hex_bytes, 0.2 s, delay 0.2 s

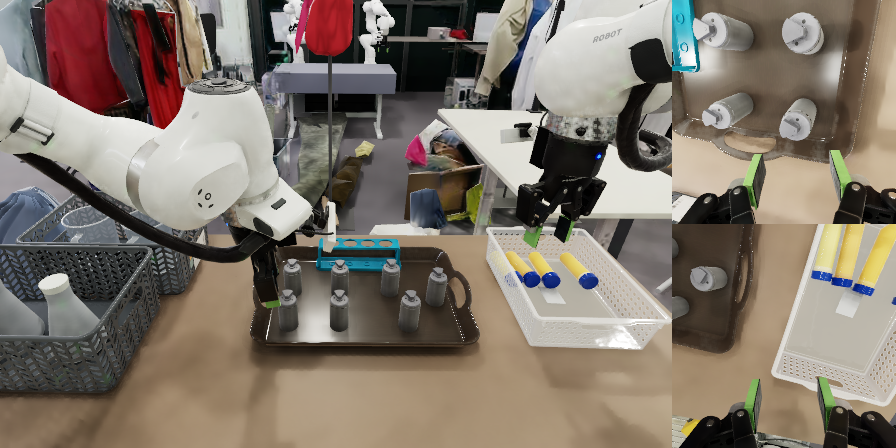R 337 341 543, -1 100 0, 96 1 29, 54. L -104 430 527, 7 98 19, 15 17 -97, 60. Camera 532, 0 51 86, 100 0 0

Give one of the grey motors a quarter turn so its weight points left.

79E87D7D67F17FD88A5D58327F08197A37E68CD4E3
